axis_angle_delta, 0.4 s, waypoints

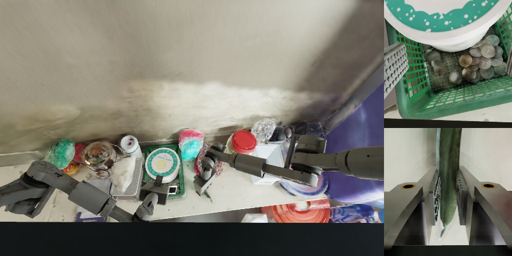R 332 -59 26, -1 -1 -100, 72 -69 0, 13. L 339 138 122, 54 3 -84, -14 -98 -12, 81. Base. Head 0 54. Camera 61 1 943, 58 0 -82, 0 -100 1

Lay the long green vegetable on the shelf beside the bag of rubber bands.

right rotation: -0.04 -0.01 1.00 0.3; gripper: 4.5
left position: 0.0 0.0 0.0; gripper: 8.0
base: 0.0 0.0 0.0
head: 0.0 -0.1
